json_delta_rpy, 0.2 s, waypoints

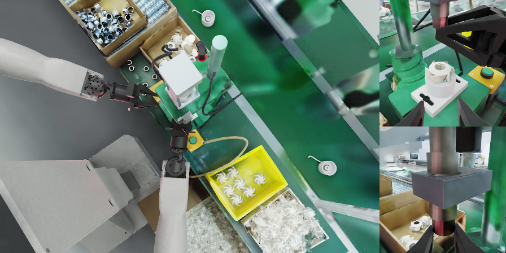R 478 72 190, 67 73 13, 74 -68 -1, 20. L 411 149 153, 68 -70 -21, -72 -69 0, 33. Camera 397 -85 1117, 6 9 -99, 82 -58 -1

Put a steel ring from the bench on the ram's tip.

{"right": {"position": {"x": -0.1, "y": -0.1, "z": -2.7}, "rotation": {"roll": 0.1, "pitch": -0.3, "yaw": -0.2}, "grip": 0.00}, "left": {"grip": 0.37}}
